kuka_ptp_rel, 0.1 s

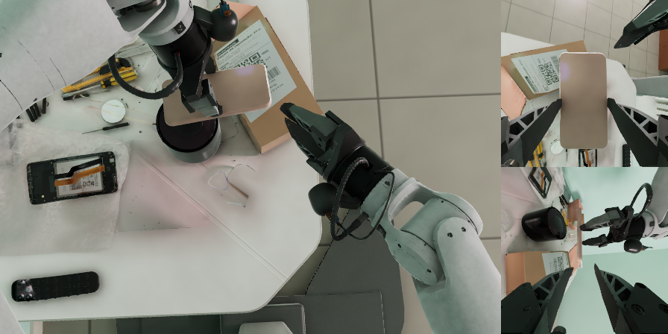R joints -118 -66 82 -123 -65 -22 18, 370 -40 187, 71 66 -25, 29 5 96, 41. L joints 7 -58 7 -74 -33 45 -73, 421 68 168, -26 -28 -92, -95 -11 30, 79. Camera 152 25 993, 18 -1 -98, -5 -100 0

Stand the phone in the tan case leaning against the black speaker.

R: PTP_REL {A1 0.06, A2 0.08, A3 0.12, A4 0.07, A5 0.30, A6 -0.06, A7 0.06}
L: PTP_REL {A1 0.02, A2 -0.04, A3 -0.05, A4 0.13, A5 0.07, A6 -0.11, A7 -0.14}
L: GRIP(65.8)
